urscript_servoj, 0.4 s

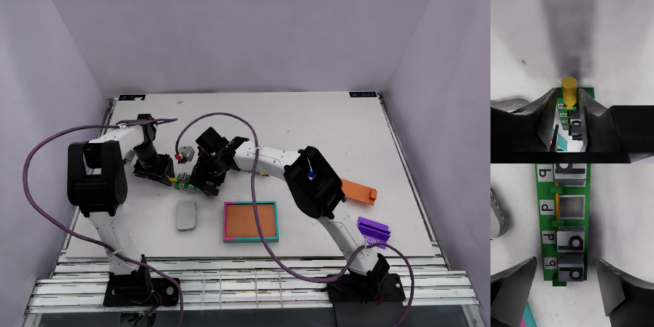R joints 50 135 108 -32 -15 -24, 334 137 29, 12 55 -83, 98 -21 1, 74. L joints 1 114 78 -55 0 -77, 353 276 29, -1 0 -100, 98 -21 -1, 29. Camera -172 7 881, 56 1 -83, -2 -100 -2
servoj([0.8695, 2.3534, 1.8807, -0.5507, -0.2655, -0.4158]) # right
rq_move(32) # right
servoj([0.0223, 1.9817, 1.3662, -0.9629, 0.0010, -1.3435]) # left
rq_move(166) # left

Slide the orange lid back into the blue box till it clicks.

servoj([0.8453, 2.2292, 1.8707, -0.6592, -0.2908, -0.4330]) # right
rq_move(31) # right
servoj([-0.0065, 1.9186, 1.4999, -1.1538, 0.0393, -1.2359]) # left
rq_move(161) # left
